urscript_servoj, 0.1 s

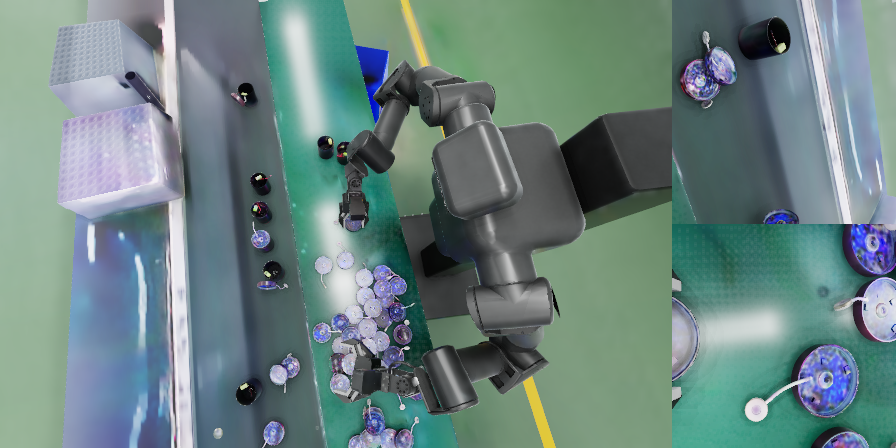R joints -2 -52 43 -138 5 55 46, 241 -99 16, 4 50 -87, 100 -8 0, 60. L joints 26 19 31 -152 15 68 -30, 358 331 172, 80 -21 -57, -26 -96 -2, 107. Camera 339 204 1071, -3 -28 -96, -99 12 0
servoj([-0.0333, -0.9109, 0.7470, -2.4101, 0.0839, 0.9604, 0.8017]) # right
rq_move(112) # right
servoj([0.4517, 0.3257, 0.5490, -2.6489, 0.2660, 1.1840, -0.5209]) # left
rq_move(0) # left

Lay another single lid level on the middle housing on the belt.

servoj([-0.0364, -0.9105, 0.7069, -2.4877, 0.0619, 1.0600, 0.8063]) # right
rq_move(141) # right
